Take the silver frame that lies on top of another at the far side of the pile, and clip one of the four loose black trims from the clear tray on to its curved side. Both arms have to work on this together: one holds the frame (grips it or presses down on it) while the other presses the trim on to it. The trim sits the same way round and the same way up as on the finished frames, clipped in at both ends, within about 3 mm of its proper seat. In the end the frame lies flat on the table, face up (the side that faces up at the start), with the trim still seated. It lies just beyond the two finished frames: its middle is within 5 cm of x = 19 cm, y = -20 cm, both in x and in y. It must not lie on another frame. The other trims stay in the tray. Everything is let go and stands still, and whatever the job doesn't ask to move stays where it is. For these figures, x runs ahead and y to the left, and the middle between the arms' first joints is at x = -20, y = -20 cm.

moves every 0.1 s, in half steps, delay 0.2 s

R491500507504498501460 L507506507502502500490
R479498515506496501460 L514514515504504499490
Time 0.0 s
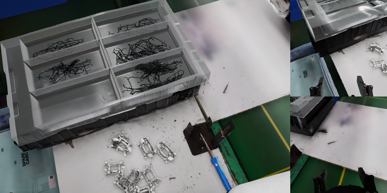C563 R627672339447558562576501565070e652664224 L420671268506557582600501492070e471656156

R475498518508494503460 L517518517507506497493
R473496518508494503475e510490504 L517520517507506497500
R473496518508496503487e510486502 L515520517504504499500e500496498
R473502514506494501495 L515518517504504499500e498494498
R471500515508492501500 L517520517505506497500
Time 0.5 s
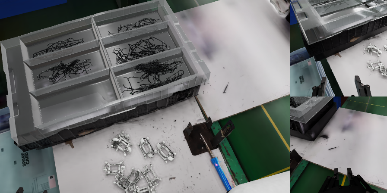C563 R622671343444553564574499567017e652665226 L423674272510553584599500488061e471658157

R475498516508494503500 L517520517505506497500
R477498518508496503500 L515518517506506499500
R477496518508496503500 L515518517506506499500
R475496518508494501500 L515518517505504497500
R475496518508494501500 L515518517505504497500
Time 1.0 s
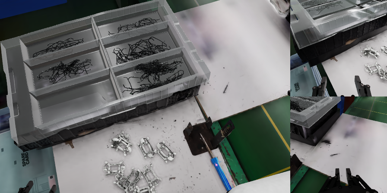C563 R616671347440548564571496570014e653666228 L427678276515549586598500483061e471658157

R475498518508494503500 L515518519506506499500
R475498518508496503500 L515518519506506499500
R476498520508496503500 L515518519504506499500
R477496518508494501500 L515518517504506499500
R477498516508494501500 L515516517504506499500
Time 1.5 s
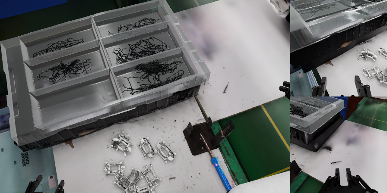C563 R610670351436542564568493573014e653668231 L431683280520544587598500478061e470660159

R477498516508496501500 L517516517504506499500
R475498518508496501500 L519516520504506499500
R475496518508494501500 L519516520504506499500
R475496518510494502500 L519514520506506499500
R477496518510496502500 L519516518506506499500
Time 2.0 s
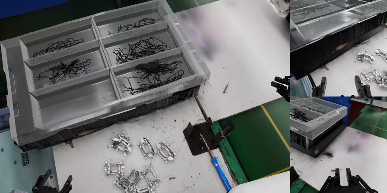C563 R604669355432537564565489575014e654670235 L436687285525541588596500473061e469662160

R475498518508496501500e507498517 L519516518504506499500
R477496516508494501500e509496518 L515514517502506498500
R478498512506494499500 L517512517502506500500
R482498513508496499500 L519512518502508500500
R479496515510496500500 L523510518504508501500
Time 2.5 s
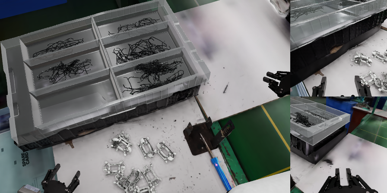C563 R598669359429531563562484577014e655670239 L440690289530537588595500468061e467664162

R479496515508496499500 L523510518504508503500
R479496515509496497500 L523510518502508500500
R479496515509496497500 L523510518502508500500
R480496513509494497500 L521510518502508502500
R482496511508494499500 L519508518502506500500
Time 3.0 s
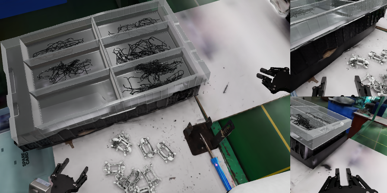C563 R593668362427527563559477577014e655671243 L446693293536535586592502461061e464665164

R484496511508496499500 L521506518502508502500
R484496511509498497500 L524506516500508502500
R482496511509496495500 L526504517500508502500
R482496511509496495500 L526504517501510504500
R484496511511496498500 L526504517501510504500
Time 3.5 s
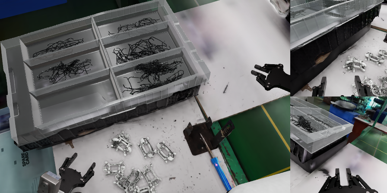C563 R589667365425524562555470578014e656671247 L452695297541535584589503455061e460666167

R482494511511496498500 L526504517500508502500
R484496511509496497500 L526504517500508502500
R484496509509496497500 L524502516499508504500
R486496510509498497500 L524500516499508504500
R484496509509498495500 L528498515499510504500
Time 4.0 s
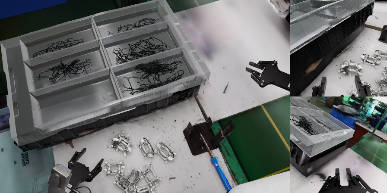C563 R585666367424520561552462577014e656671251 L458696301546537581585506448061e456667170

R484494509509496495500 L528498515499510504500
R484494509509496495500 L528500515499510506500
R486496510509498495500 L528500515499510506500
R484496509509498495500 L528498515499510504500
R484496509509496495500 L528498517497508504500
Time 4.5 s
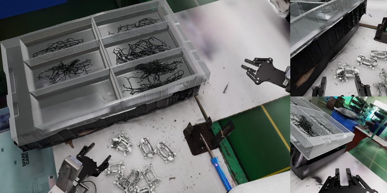C563 R581665369423518561549455575014e657671254 L464696305551539576581508442061e451667174

R486496508509496497500 L522498514497506504500e475490516
R486494508509498495500 L524498512499510506500e470488519
R484494509511498494500 L526500513497512508500
R480492509513496494500 L526498515496512510500
R480494511513494494500 L526498515496512510500
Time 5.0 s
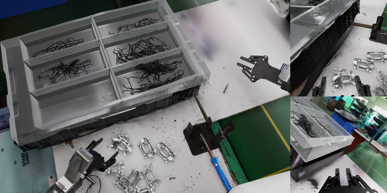C563 R577664371422517561545447572014e657671257 L470696308555543571576510435061e445665178

R482494511511496494500 L528498515496512510500
R488494508509498495500 L520498512499508506500
R483492507514496492500 L518498511497510508500
R478492512516496489500 L520502512492514513500
R473490514518494489500 L522500514493516515500
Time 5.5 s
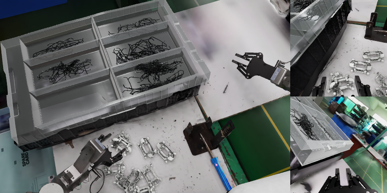C563 R573663374421515560540438567014e658670262 L476696311558549565569512428061e438663186

R480490511515496493500 L518500511496514511500
R480490511515496493500 L515500509494514513500
R476490510518494489500 L513502508491514517500
R474490512520494487500 L515500509491514517500
R482492509514496492500 L509498508494510509500
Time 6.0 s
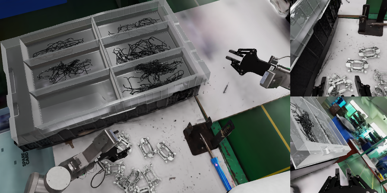C563 R568661376420513559531425559014e658669268 L481696313559560553558514420061e430660196

R482492509514496492500 L507498507494510511500
R480488511520496489500 L505504505491514517500
R476488510522494488500 L509500506491516517500
R474488512522494488500 L507500507491514519500
R474488512524494488500 L505500507491514519500
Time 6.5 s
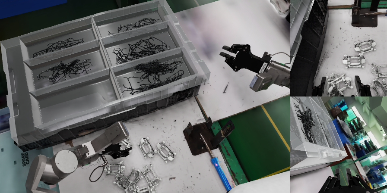C563 R562659379419511557521414547014e658667274 L483698314556572541546514412061e427659207

R476486510522494490500 L505498505491514517500
R476488510522492488500 L503500505491514519500e485474554
R474486510525492486500 L502502502490516521500e484466558
R480488509520494489500 L496502501491514519500
R478486508522492490500 L499502504491514519500
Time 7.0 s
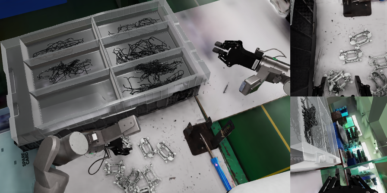C563 R556657381417509554508405529014e657666280 L484699314547584527532512406061e424657220

R476488508527492486500 L502504502490518523500
R481488507520494491500 L504502503493514517500e490458545
R479488504520492491500 L497504504494514521500
R477488506527490486500 L496508501494518525500
R483488505520494491500 L500502500495514517500
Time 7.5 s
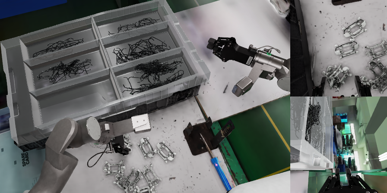C563 R551654382414508550496401509014e654666286 L484700314534593514518508402061e423650233

R483488505520492491500 L498504500497516520500
R475490504527488486500 L498510500497522528500e504436549
R475486506531488487500 L498512500499526530500
R475482504533488487500 L496510499501526531500
R475486502531486485500 L499514496503526529500
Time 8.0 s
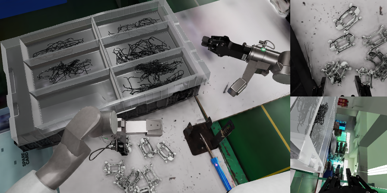C563 R545653383411508545484402486014e650667291 L483703313516598507501507400061e423637244

R476486500531486485500 L501514496505526529500
R487488502517492493500 L503508494501516516500e513460529
R488490500517490493500 L503508496503516517500e514458527
R484492497524488488500 L496510501506522523500
R486492500517492493500 L501510496503518517500
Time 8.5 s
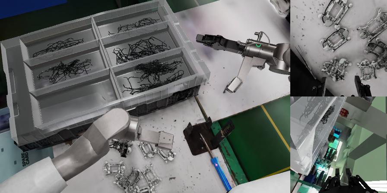C563 R541650383407509537476411461014e646667297 L483706313496600508480507402061e426627253

R488490500517492493500 L501508494504516515500
R486494498520490489500 L501510496505518517500e518458523
R486490500520490491500 L503510494503518517500e524450528
R488490500517490493500 L496506499505516517500
R488494498517492493500 L498508500506516515500
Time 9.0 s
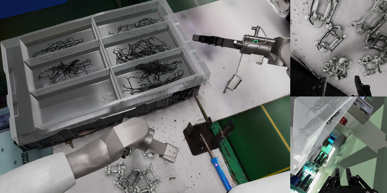C563 R537649383405511531473422443014e644665301 L483708312483598514464507407061e430620259

R488494498515492493500 L501508496504514515500
R488494498513492494500 L501508496504512513500e528458525
R494494501509496497500 L500504498503508507500e526454517
R496496499505498497500 L494502501503506507500
R496498499505498497500 L496504501501506506500
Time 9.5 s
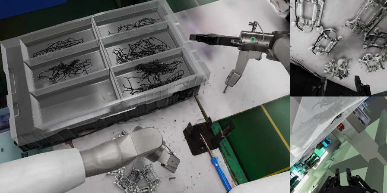C563 R535648383404513526472433431014e642663305 L484710312474594520453506412061e435613264

R496498499507498497500 L500508500501506506500e522476516
R496498499507498497500 L500506500501504504500e524472516
R496498499504496499500 L496504501503506507500
R498496502504496499500 L498506502501506506500
R498498502505498497500 L500508500501504504500
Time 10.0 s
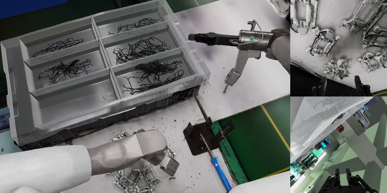C563 R534647382404514524472437428014e642662306 L483711312471593523449505414061e439607267

R494498499507498497500 L500506500501504504500
R494498497507496497500 L500508498501506504500e518488513
R494498497504496499500e505486505 L500508498501506504500e520486514
R496498501504498499500e505486505 L498506500501504506500
R500500502505498497500 L498506500501504506500
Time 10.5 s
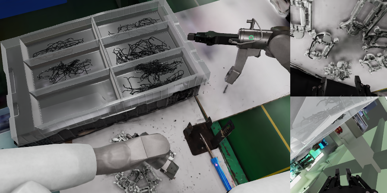C563 R533647382404515523473441424014e641661307 L483713312469591525445504416061e442606270

L500504500
hold
hold
hold
hold
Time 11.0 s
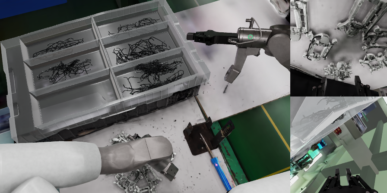C563 R533647382404516522473443422014e642659308 L483714312466590527444503418061e444605271

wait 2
L500508498
L503514496
L505516495
L505514497
L502512498
L502510498
L502510498
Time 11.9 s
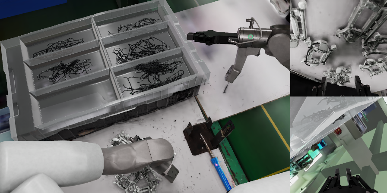C563 R533647382404516522473443422014e642659308 L484717311466590527443503418061e445607273

L502510498
L502508498
L502506500
L502506500
L500506500
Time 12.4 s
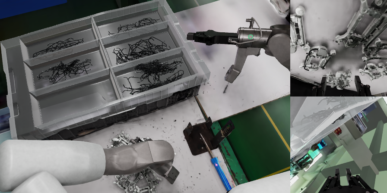C563 R533647382404516522473443422014e642659308 L484719311466590526443503418061e446608274

L500506500
L500508502
L500508502
L500508500
L500506500e494514499
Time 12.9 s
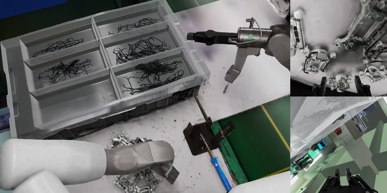C563 R533647382404516522473443422014e642659308 L484720311466590527443503418061e446609275

L500506500e494516499
L500508500
L500504502
hold
hold
